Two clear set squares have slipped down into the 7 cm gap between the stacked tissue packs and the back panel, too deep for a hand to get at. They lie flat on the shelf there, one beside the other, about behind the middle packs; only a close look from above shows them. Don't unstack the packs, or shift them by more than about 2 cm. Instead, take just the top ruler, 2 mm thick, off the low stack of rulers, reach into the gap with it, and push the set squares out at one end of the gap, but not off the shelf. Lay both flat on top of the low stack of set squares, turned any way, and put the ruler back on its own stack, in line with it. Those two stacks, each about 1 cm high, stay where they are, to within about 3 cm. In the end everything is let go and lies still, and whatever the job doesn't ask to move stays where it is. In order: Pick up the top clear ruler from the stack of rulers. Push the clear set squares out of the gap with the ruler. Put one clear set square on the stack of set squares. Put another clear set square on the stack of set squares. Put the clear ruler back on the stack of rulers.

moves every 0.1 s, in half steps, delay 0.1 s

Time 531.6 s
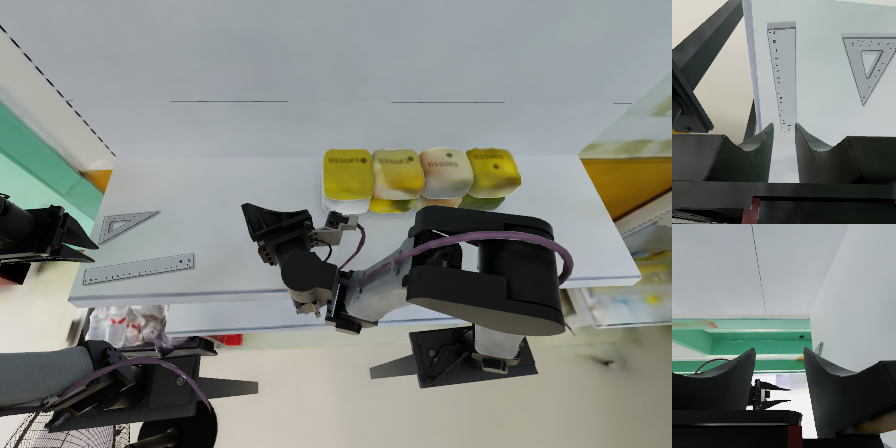C562 R471624322459502591504600499051 L402631300499600499486501599022

R482496496501504510500 L497512498499492497500
R484494495500502507500 L498510499499494497500
R489490495500502507500 L497508501
R489490495500502507500 L497506501
R489490495500502507500 L497506501
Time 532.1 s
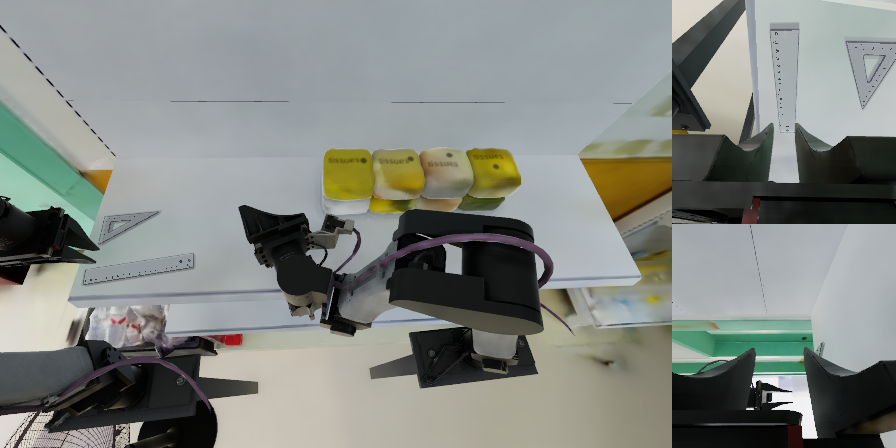C562 R470625321460502592503600500051 L402632300500600498484502599022

R489490495500500507500 L497506501
R493494496 L498504499
R497496498
hold
hold
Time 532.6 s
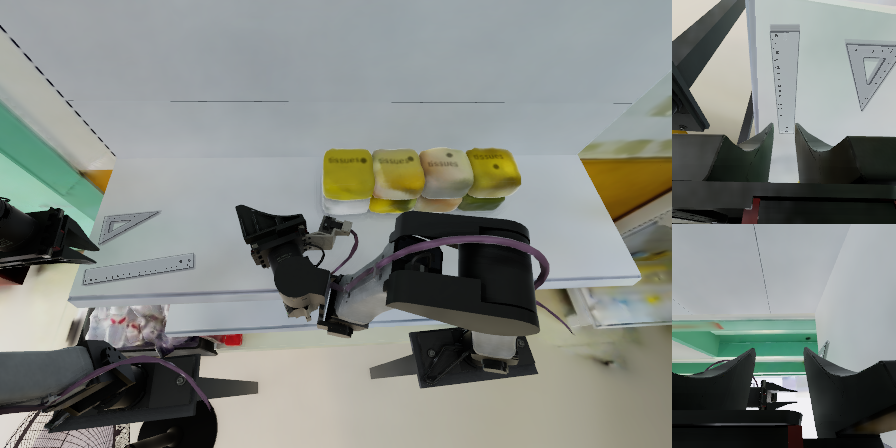C562 R469624321460500592500600500051 L401633300501600498483502598022

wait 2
L506528501502498501490
L512552503503498502490
L515548498500498500494
L517538499500498500493
L516534505502500501493
